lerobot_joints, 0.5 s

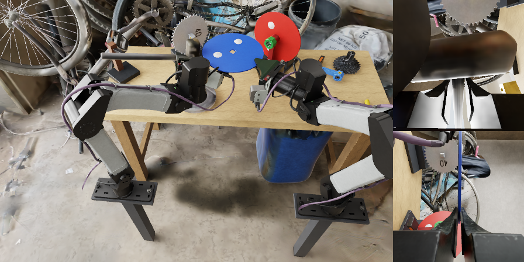R joints 29 73 37 39 -30 -89, 338 -83 744, 52 85 3, -3 -2 100, 4. L joints -50 85 52 22 -64 97, 352 166 744, 97 24 -8, -14 25 -96, 21. Camera -410 -17 1332, 61 12 -78, 12 -99 -6
{"right_j1.pos": 28.8, "right_j2.pos": 73.0, "right_j3.pos": 36.5, "right_j4.pos": 38.8, "right_j5.pos": -29.7, "right_j6.pos": -89.5, "right_grip.pos": 5, "left_j1.pos": -50.5, "left_j2.pos": 84.7, "left_j3.pos": 52.0, "left_j4.pos": 22.2, "left_j5.pos": -64.3, "left_j6.pos": 96.7, "left_grip.pos": 24}

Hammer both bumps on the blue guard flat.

{"right_j1.pos": 28.8, "right_j2.pos": 73.3, "right_j3.pos": 36.4, "right_j4.pos": 37.2, "right_j5.pos": -30.5, "right_j6.pos": -89.4, "right_grip.pos": 0, "left_j1.pos": -50.2, "left_j2.pos": 83.6, "left_j3.pos": 53.1, "left_j4.pos": 26.2, "left_j5.pos": -64.1, "left_j6.pos": 95.5, "left_grip.pos": 0}
